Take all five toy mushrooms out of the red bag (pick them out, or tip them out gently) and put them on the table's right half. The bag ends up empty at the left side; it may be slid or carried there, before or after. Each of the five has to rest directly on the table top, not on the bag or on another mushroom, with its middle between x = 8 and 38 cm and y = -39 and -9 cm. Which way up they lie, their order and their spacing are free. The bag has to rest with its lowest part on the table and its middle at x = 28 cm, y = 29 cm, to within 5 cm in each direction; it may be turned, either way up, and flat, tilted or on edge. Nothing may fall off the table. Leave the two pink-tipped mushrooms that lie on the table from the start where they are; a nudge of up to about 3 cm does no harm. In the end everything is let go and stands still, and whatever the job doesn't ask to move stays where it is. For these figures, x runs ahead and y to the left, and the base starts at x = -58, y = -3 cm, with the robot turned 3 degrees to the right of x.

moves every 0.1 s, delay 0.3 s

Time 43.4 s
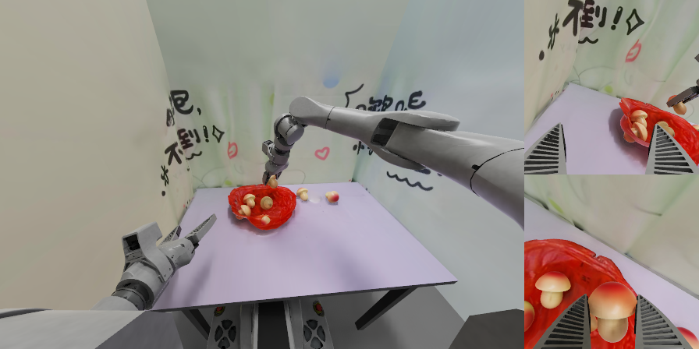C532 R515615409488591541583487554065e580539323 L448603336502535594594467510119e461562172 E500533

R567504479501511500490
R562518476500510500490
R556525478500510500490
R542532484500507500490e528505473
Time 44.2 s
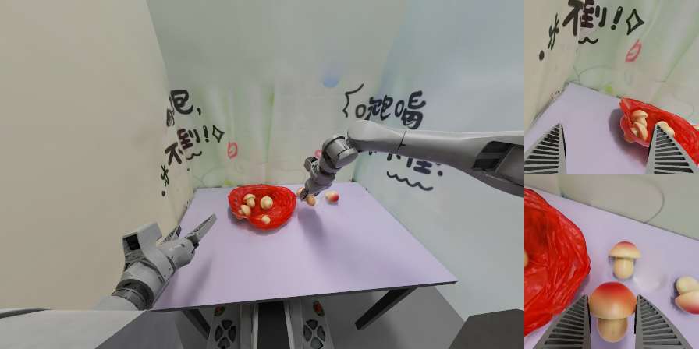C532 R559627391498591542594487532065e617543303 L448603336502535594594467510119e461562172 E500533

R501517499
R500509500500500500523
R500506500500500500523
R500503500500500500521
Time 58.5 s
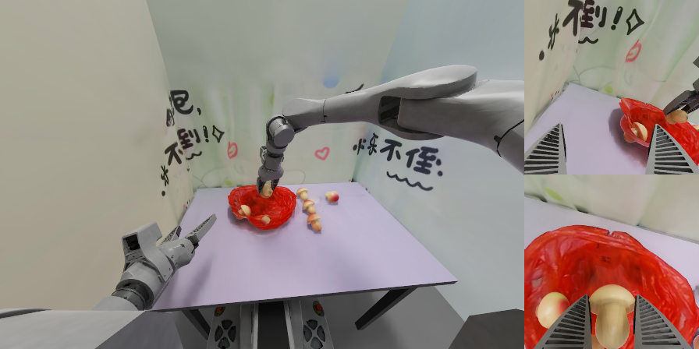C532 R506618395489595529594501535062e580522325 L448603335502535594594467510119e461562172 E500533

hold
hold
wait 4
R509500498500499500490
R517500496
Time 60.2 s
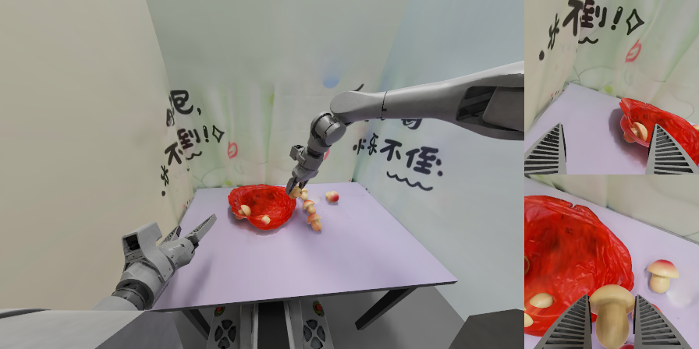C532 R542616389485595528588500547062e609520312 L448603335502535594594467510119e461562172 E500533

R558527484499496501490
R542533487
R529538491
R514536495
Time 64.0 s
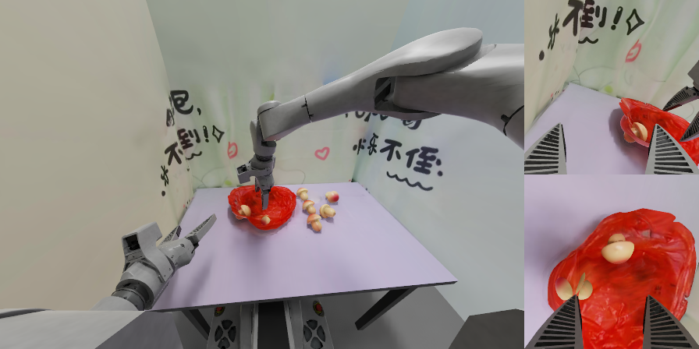C532 R497619378496598521463479591090e571512325 L448603335502535594594467510119e461562172 E500533

R486501497500496499500
R495501498
hold
hold
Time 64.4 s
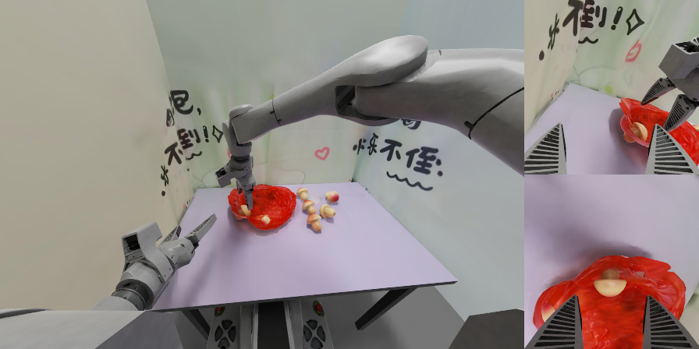C532 R482619377497598520448481583090e556513324 L448603335502535594594467510119e461562172 E500533

hold
R500506500
R500513501
R499525502
R497534503
R497535502
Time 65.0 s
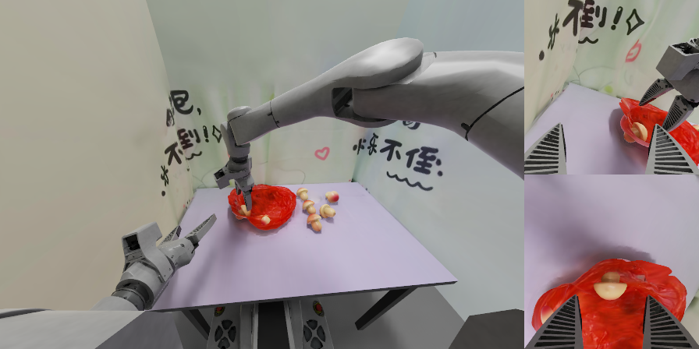C532 R481620377497598520448482583090e554515324 L448603335502535594594467510119e461562172 E500533

R497532503
R497525503
R497520502e498522499
R498513502500500501493e500518499
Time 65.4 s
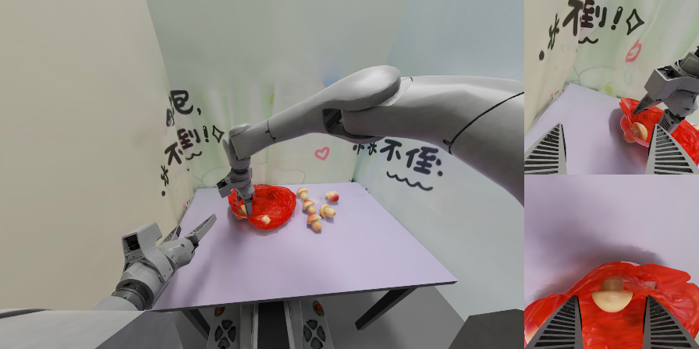C532 R481632378498598520448482583090e553523324 L448603335502535594594467510119e461562172 E500533

R500511498499501501493
R501505501500501500460
R499501502500501500460
R499499501500500500460
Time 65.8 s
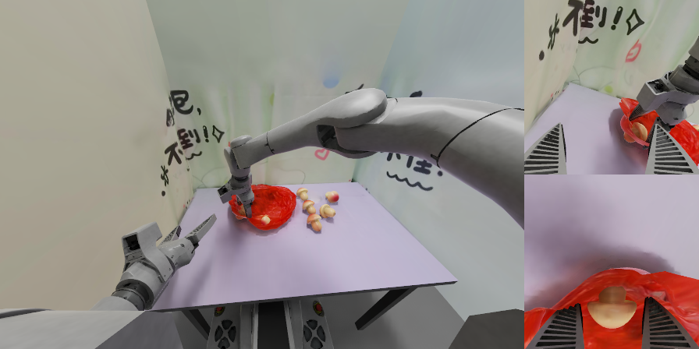C532 R480640379497598520447482583085e552530324 L448603335502535594594467510119e461562172 E500533

R500499500500500500460
R500493500500500500460
R500487500
R499472501
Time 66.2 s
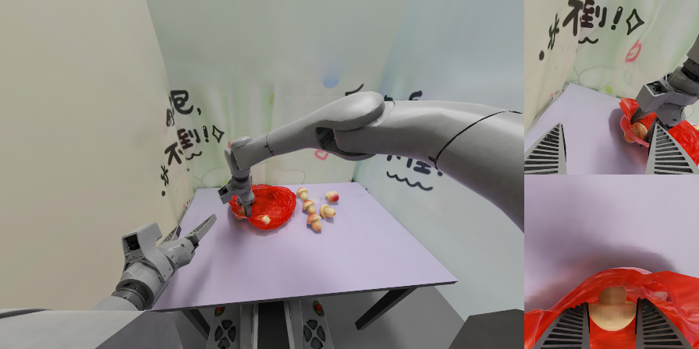C532 R480640379497598520448482583067e552530324 L448603335502535594594467510119e461562172 E500533

R500461501
R500455502e508478502
R500454502e507478501
R502466502
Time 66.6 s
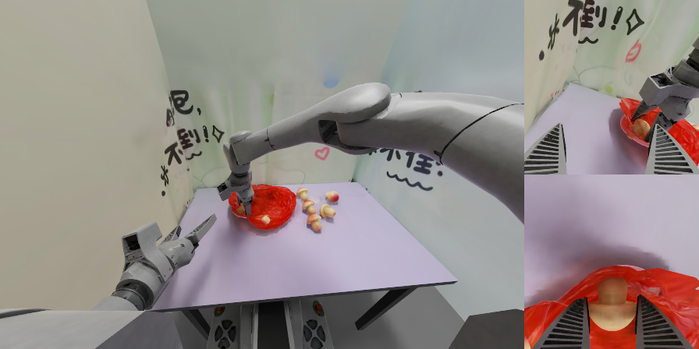C532 R480634379497598519447482583067e552526324 L448603335502535594594467510119e461562172 E500533

R501475503
R500488500
R499495500
R499498499
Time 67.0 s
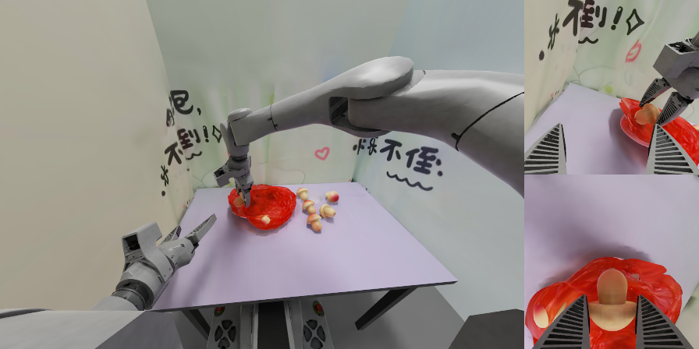C532 R480619379497598520447482583067e554519324 L448603335502535594594467510119e461562172 E500533

R499498499
R499498499
R499498499
hold
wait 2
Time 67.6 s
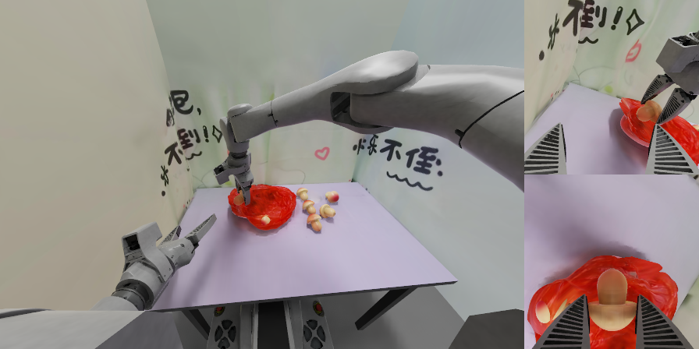C532 R480617380497598520447482583067e555517324 L448603335502535594594467510119e461562172 E500533

hold
R510500498
R519501497500501500490
R537500497500504500490
R552500495500505500490
R564499494501506500490
R569499493501507500490
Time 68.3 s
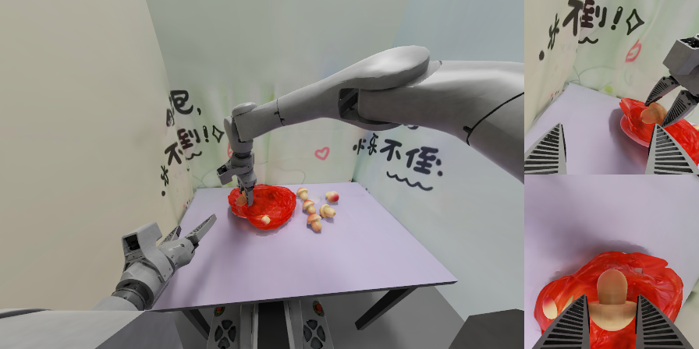C532 R485617378497598519448482584067e560515325 L448603335502535594594467510119e461562172 E500533

R571499493500508500490e562498488
R570499493500509500490e561502484
R570500491500510501490
R571500491501509500490
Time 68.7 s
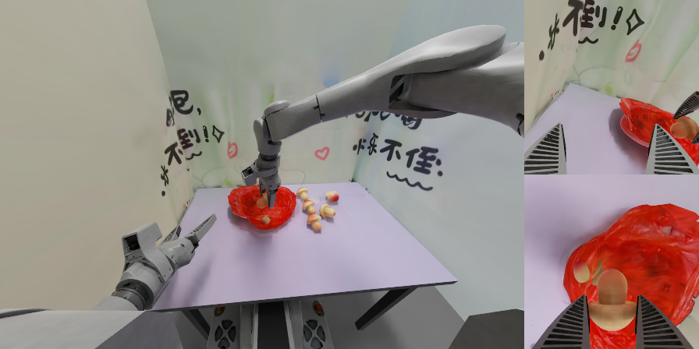C532 R510617374499598519455482588067e581511323 L448603335502535594594467510119e461562172 E500533

R570498494502509500490
R568497494501509500490
R568497495501509501490e549508460
R567497493501508501490e547512455
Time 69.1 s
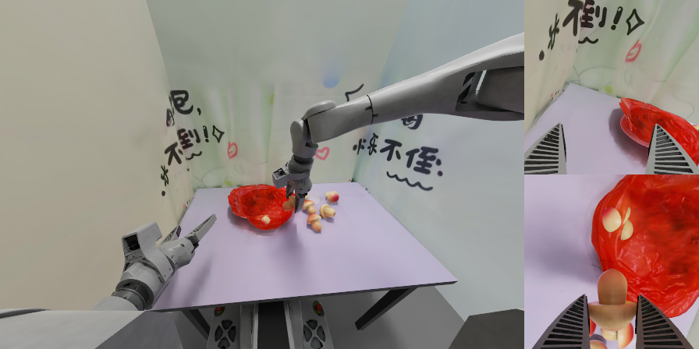C532 R538617369502598518467483593067e604511314 L448603335502535594594467510119e461562172 E500533

R567504489500507501490
R565505490501507501490
R559512493501506501490
R554518494501504501490
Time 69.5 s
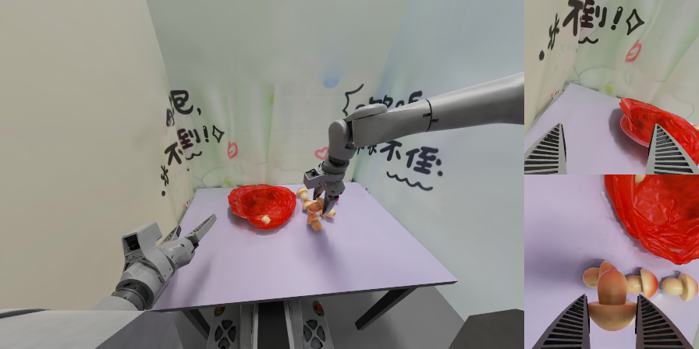C532 R566618366505598519478483596067e622514299 L448603335502535594594467510119e461562172 E500533

R542527495
R529533497
R516534499
R508533498
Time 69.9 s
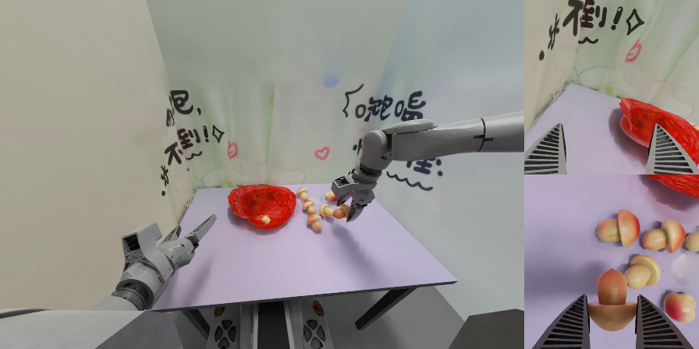C532 R590624363506598519485482597067e633519283 L448603335502535594594467510119e461562172 E500533

R503525498
R500519497
R499511498500499500521
R499506499500500500521
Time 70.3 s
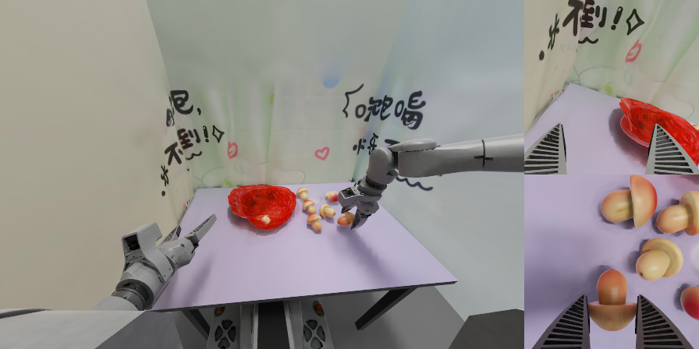C532 R596636363505598520486481597067e634524279 L448603335502535594594467510119e461562172 E500533

R499503500500500500519
R500502500e499495503
Re499495502
R500499504
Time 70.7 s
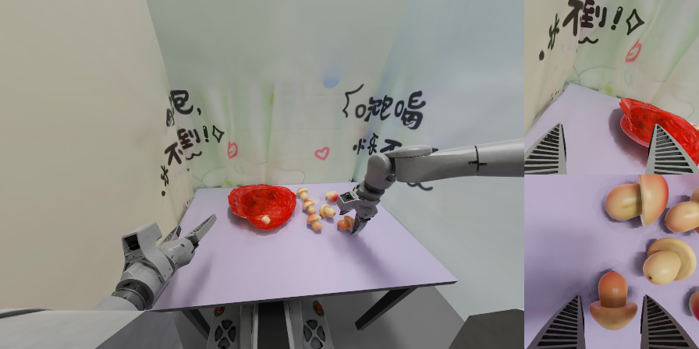C532 R596639362505598519486482597085e634525279 L448603335502535594594467510119e461562172 E500533

hold
hold
hold
hold
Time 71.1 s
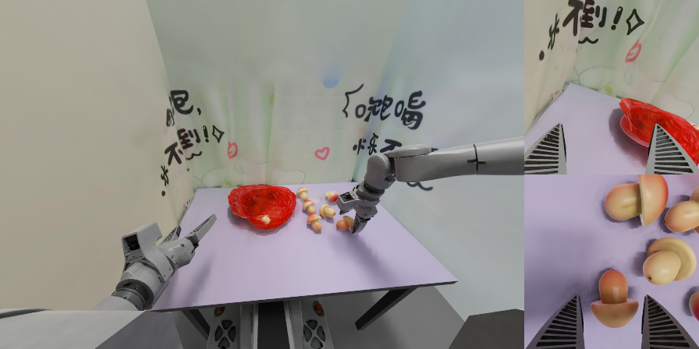C532 R596639362505598519486482597086e634524280 L448603335502535594594467510119e461562172 E500533

hold
hold
R500491498500499500500
R500483496
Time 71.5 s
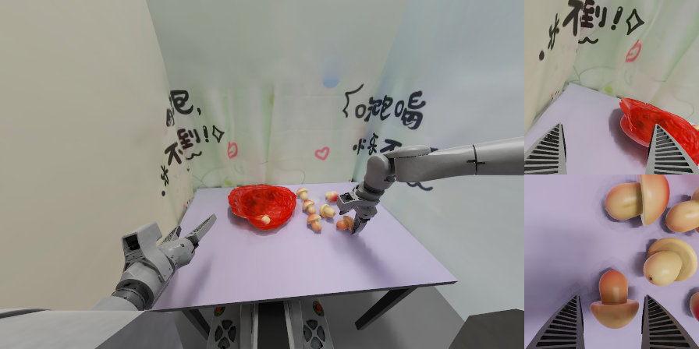C532 R596640362505598519485482597086e634524280 L448603335502535594594467510119e461562172 E500533

R487467497498494500500
R476457498496490501500
R457460505495485501500
R442470507494482501500
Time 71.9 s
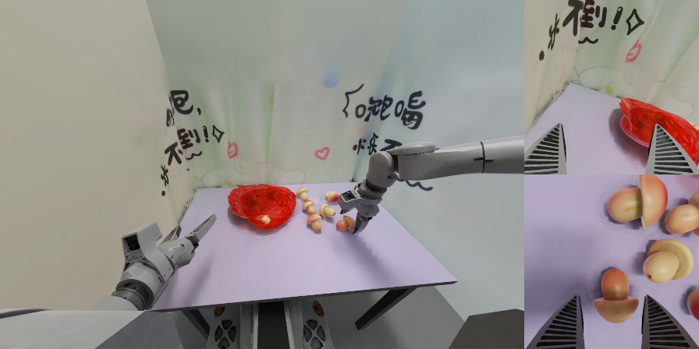C532 R596635361505598518484483597086e634522280 L448603335502535594594467510119e461562172 E500533

R437485507493479501479
R435495506492478501479
R435501506491478502491
R434503506491477503500
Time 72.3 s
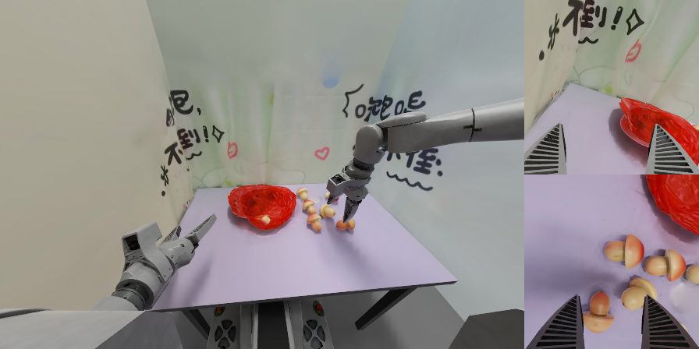C532 R577621363499599512464489593080e629514289 L448603335502535594594467510119e461562172 E500533

R434504505492477503500
R433505505493478504500
R433505506493479504500
R434505506494480504500
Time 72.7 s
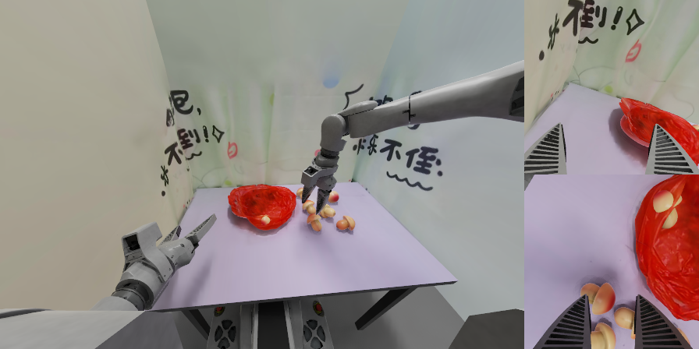C532 R550618367493600501437495578064e614512307 L448603335502535594594467510119e461562172 E500533

R440504504495484504500
R448504502496487504500
R463504501497492502500e461508511
R475504500498495501500e471501507
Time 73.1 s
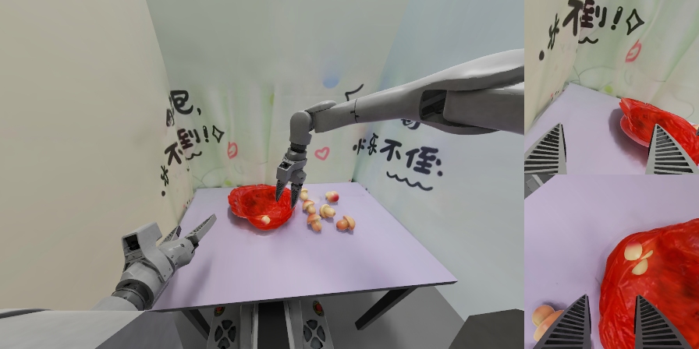C532 R523618371488599491419496558064e594518320 L448603335502535594594467510119e461562172 E500533

R487500503
R495499501
hold
hold
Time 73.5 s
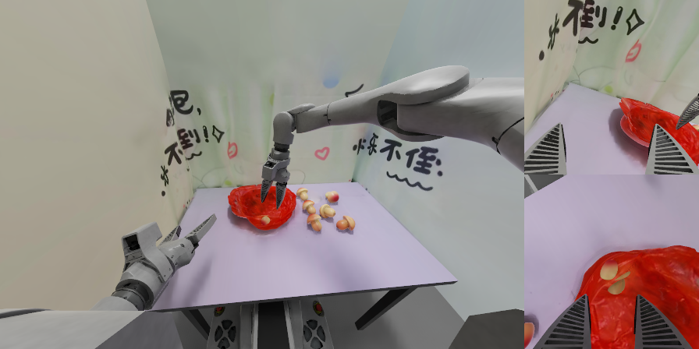C532 R510619372486598486413495549064e580522325 L448603335502535594594467510119e461562172 E500533

R499508499500499500500
R498515498500498500500
R497529495500495500500
R495539494501492500500
R494540492500494500500e489515501
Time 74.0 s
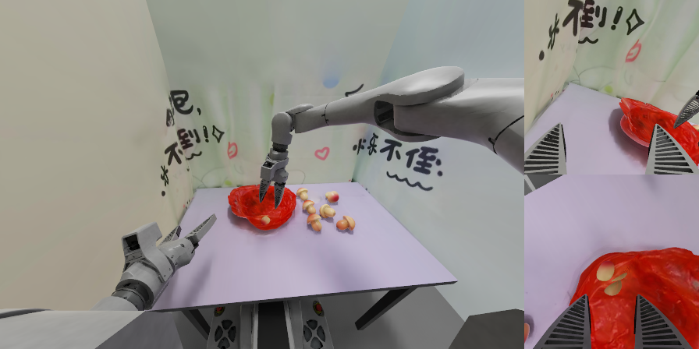C532 R509620372486598486413494548064e579523325 L448603335502535594594467510119e461562172 E500533

R494537492e490512501
R494526495
R496522495
R499516497500500500493
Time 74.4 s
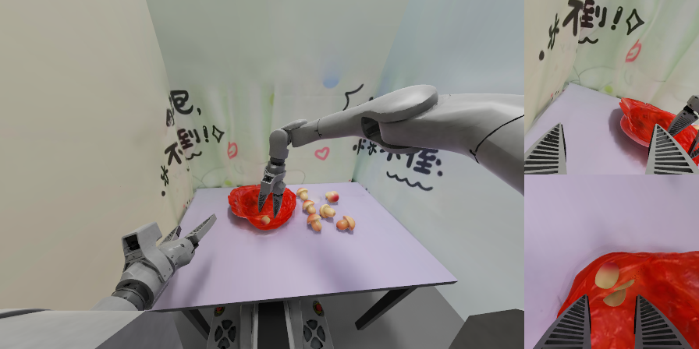C532 R507634370487598486409494542064e576529325 L448603335502535594594467510119e461562172 E500533

R500512498500500500493
R501507499500500499460
R502505499500500499460
R502503500500500499461
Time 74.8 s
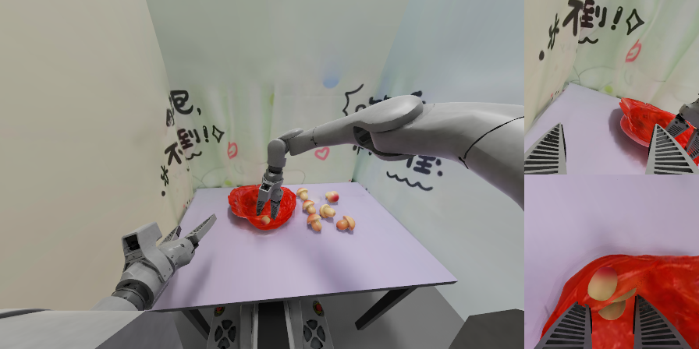C532 R505641369486598485409493542059e574532325 L448603335502535594594467510119e461562172 E500533

R503502500500500499461
R503495500500500499461e500489501
R503488500e501484501
R499470501
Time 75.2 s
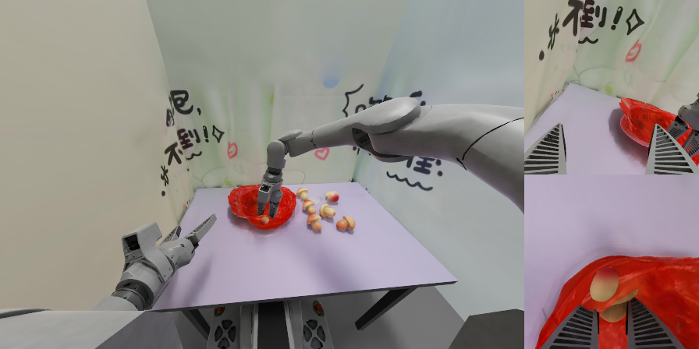C532 R505642369486598485409493541039e573532325 L448603335502535594594467510119e461562172 E500533

R498458500
R500451503
R500449503
R500461503
